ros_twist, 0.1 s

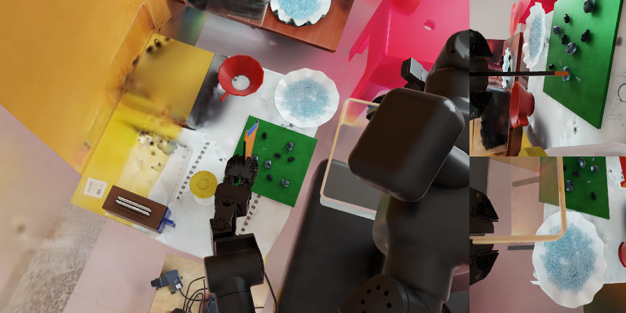R 56 -321 83, 63 18 -76, 9 -98 -16, 6. L 343 -53 153, 5 -89 -45, 99 10 -10, 4. Camera 252 300 1317, 10 -29 -95, -95 -32 0

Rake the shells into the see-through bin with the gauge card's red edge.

right_twist: {linear: {x: 0.006, y: 0.061, z: -0.143}, angular: {x: 0.01, y: 0.01, z: -0.17}}
right_gripper: {position: 0.000}
left_twist: {linear: {x: 0.047, y: -0.105, z: 0.009}, angular: {x: 0.13, y: -0.28, z: -0.34}}
left_gripper: {position: 0.000}
